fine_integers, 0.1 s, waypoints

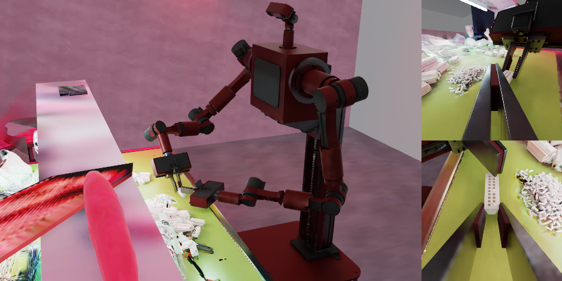R 470 -31 18, -9 64 -76, 99 14 0, 16. L 463 30 37, 68 -73 -6, -73 -68 0, 0. Camera 952 1673 878, -33 -88 -34, -94 35 0
47004,-3060,1770,-16732,-19167,-6117,1585,46305,3015,3704,17937,-7737,16937,0

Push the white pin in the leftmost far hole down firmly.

46987,-3090,1751,-16841,-19135,-6176,339,46289,3031,3343,17853,-7737,16963,0
